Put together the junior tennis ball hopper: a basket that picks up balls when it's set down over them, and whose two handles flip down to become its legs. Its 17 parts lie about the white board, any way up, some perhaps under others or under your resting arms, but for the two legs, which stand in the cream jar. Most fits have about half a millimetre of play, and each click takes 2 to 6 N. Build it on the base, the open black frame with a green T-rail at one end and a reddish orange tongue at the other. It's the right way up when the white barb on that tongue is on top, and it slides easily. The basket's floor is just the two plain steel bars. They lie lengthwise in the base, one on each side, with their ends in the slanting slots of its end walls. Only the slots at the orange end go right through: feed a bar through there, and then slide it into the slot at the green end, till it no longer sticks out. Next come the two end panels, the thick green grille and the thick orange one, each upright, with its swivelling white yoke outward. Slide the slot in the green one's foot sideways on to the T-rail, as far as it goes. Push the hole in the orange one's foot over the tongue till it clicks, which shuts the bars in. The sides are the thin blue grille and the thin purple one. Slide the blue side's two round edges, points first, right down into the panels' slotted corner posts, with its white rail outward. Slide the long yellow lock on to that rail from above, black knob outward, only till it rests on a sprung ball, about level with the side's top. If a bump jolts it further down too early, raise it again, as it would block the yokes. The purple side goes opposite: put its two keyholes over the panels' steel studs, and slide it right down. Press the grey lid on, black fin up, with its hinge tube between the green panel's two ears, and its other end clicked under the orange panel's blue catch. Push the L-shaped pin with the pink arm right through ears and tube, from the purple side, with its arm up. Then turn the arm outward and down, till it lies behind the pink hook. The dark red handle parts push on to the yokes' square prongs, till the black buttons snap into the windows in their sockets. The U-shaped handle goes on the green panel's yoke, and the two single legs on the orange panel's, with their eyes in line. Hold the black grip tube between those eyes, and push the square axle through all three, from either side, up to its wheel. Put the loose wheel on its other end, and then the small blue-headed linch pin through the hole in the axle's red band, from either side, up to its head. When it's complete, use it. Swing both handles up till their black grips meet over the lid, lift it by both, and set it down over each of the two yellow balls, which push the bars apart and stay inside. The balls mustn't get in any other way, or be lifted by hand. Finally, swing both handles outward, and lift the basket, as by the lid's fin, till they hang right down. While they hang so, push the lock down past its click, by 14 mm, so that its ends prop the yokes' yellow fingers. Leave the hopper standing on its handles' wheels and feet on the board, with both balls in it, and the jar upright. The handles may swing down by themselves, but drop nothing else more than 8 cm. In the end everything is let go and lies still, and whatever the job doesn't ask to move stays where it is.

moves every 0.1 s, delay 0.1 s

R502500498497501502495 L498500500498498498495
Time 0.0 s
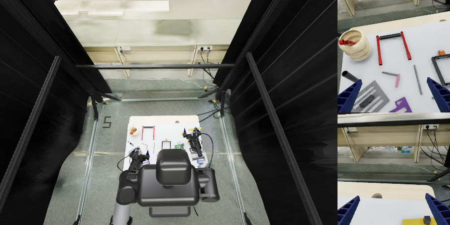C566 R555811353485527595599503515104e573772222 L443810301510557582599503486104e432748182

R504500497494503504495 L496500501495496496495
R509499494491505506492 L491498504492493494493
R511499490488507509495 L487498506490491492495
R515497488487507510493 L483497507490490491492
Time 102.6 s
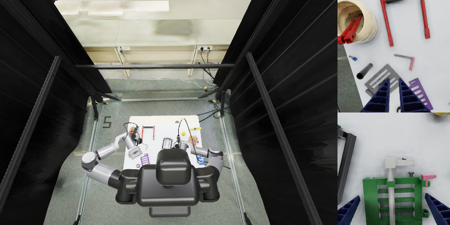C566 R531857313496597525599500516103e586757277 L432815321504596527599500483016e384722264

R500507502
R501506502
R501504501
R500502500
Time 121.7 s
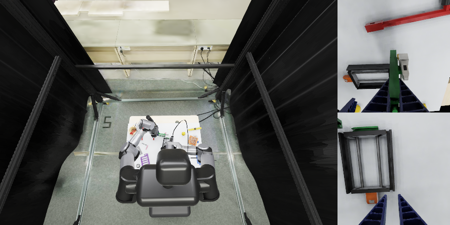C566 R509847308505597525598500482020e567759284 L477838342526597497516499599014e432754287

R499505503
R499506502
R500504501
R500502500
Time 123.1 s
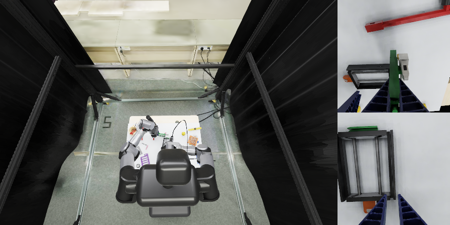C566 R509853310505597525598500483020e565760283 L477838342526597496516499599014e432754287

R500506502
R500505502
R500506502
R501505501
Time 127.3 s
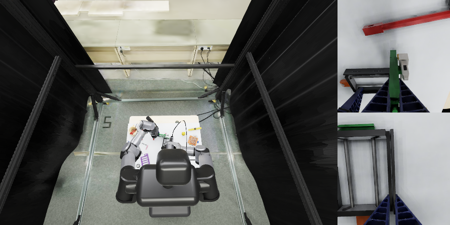C566 R509859311505597525599500483010e562761282 L478843342526596496516499599014e435755287

L500503501
L500503501
L500504501
L499502501
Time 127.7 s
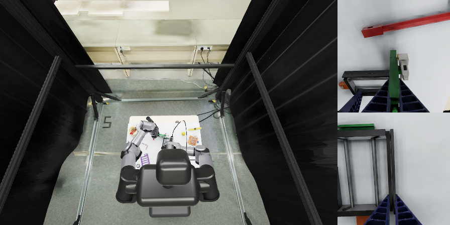C566 R509859311505597525599500483010e562761282 L478845342526597496516500599014e436755287

hold
hold
hold
L500500501500501501490
L500500502
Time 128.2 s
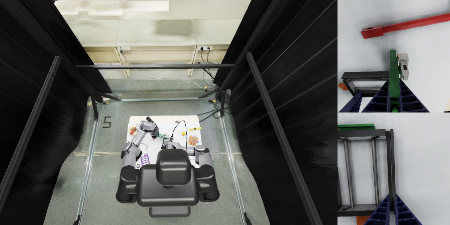C566 R509859311505597525599500483010e562761282 L478845342526597496516499599014e436754288

hold
hold
hold
hold
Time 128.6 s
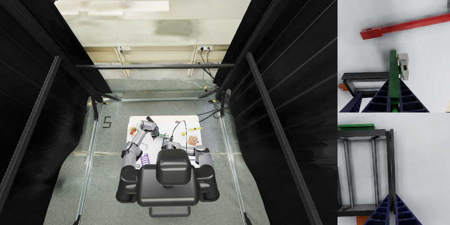C566 R509859311505597525599500483010e562761282 L478845342525597496517500599014e437754288

L501501500
L502502500
L501502500
hold
hold
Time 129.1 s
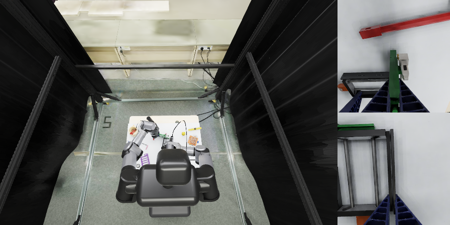C566 R509859311505597525599500483010e562761282 L478846342525597496517500599014e438754288

hold
hold
L500500499
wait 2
L498501499
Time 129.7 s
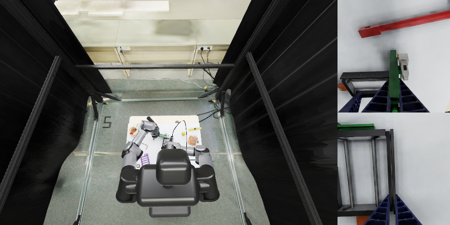C566 R509859311505597525599500483010e562761282 L479846342525597496517499599014e438754288

L498501499
hold
hold
hold
L498500499
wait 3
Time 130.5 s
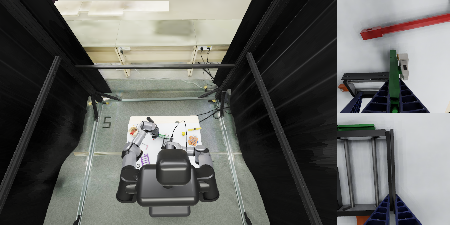C566 R509859311505597525599500483010e562761282 L478846342525597496517500599014e437754288

hold
L501500500
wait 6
L502500500
hold
hold
hold
hold
L500499501
L499499501
hold
hold
hold
hold
L501500500
L502500500
L503500500
L504500500
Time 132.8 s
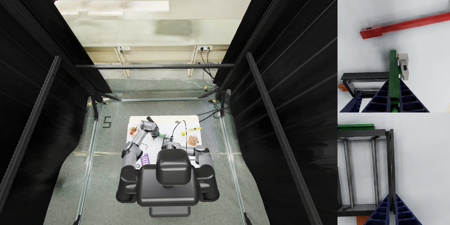C566 R509859311505597525599500483010e562761282 L478846342525597496517500599014e438754288

L504500500
L504500499
L504500499
L505500499
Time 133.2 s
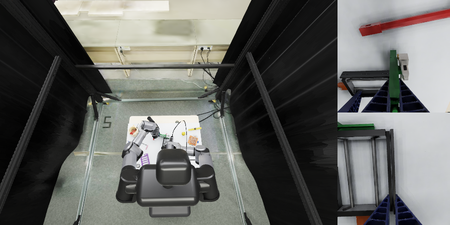C566 R509859311505597525599500483010e562761282 L479846342525597496516500599014e438754288

L505500499
L505500499
L505500499
L506500500
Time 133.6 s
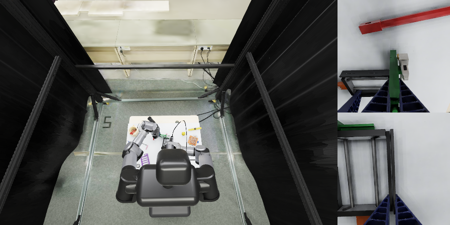C566 R509859311505597525599500483010e562761282 L480846341525597496516500599014e439754288

L505500500
L503500500
hold
hold
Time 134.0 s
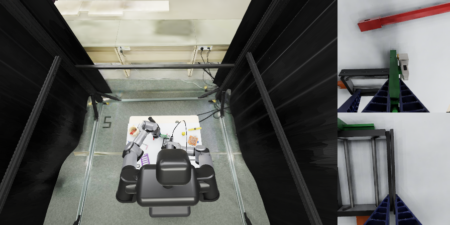C566 R509859311505597525599500483010e562761282 L481846341525597496517500599014e439754288

L504500500
L506500499
L506499499
L505499500
L506500499
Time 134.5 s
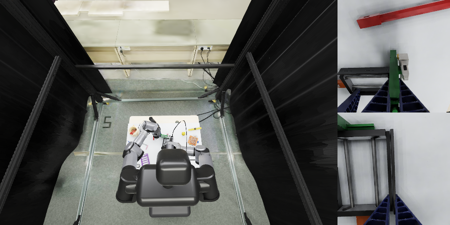C566 R509859311505597525599500483010e562761282 L483846341525597496516500599014e440754288

L507500499
L507500499
L506500499
L506500499
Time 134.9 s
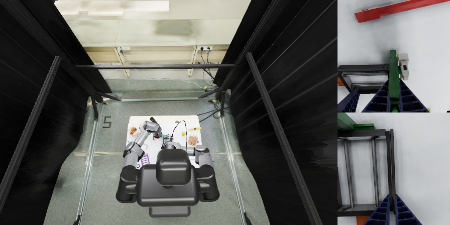C566 R509859311505597525599500483010e562761282 L485846341525597496516500599014e441755288

L506500499
L507499499
L506499499e499497503
L507499499e499496503
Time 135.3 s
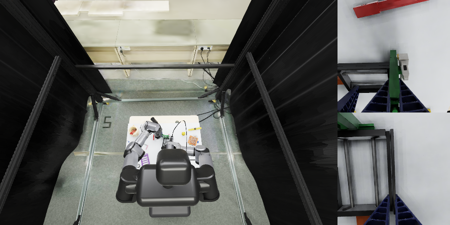C566 R509859311505597525599500483010e562761282 L486846340525597496516500599014e442755288

L507500499
L508500499
L506500499
L506499499
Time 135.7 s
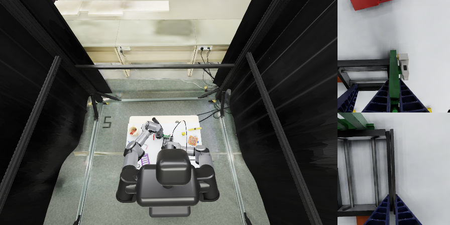C566 R509859311505597525599500483010e562761282 L489846340525597496517500599014e442754289

L506499499
L508499499
L509500498
L510500498
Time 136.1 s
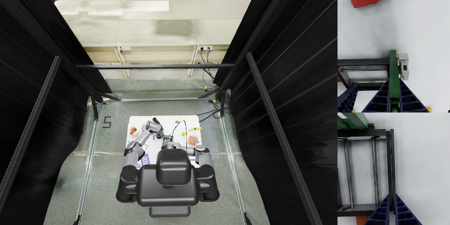C566 R509859311505597525598499483010e562761282 L489846340524597496517500599014e443754289

L511500497
L500500500500500500490
L500500500
hold
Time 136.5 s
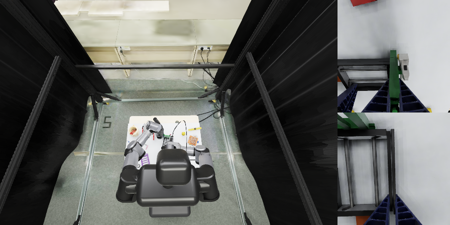C566 R510860311505597525598499483010e563761282 L490846340524597496516500599014e443754289

hold
hold
L502500499
L503500499
L504500499
L504500499
L500500500
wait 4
L499501500499501498490
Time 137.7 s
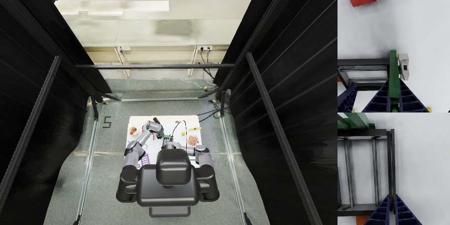C566 R509860311505597525598499483010e563761282 L490846340524597496517500599014e443753289

hold
hold
hold
hold
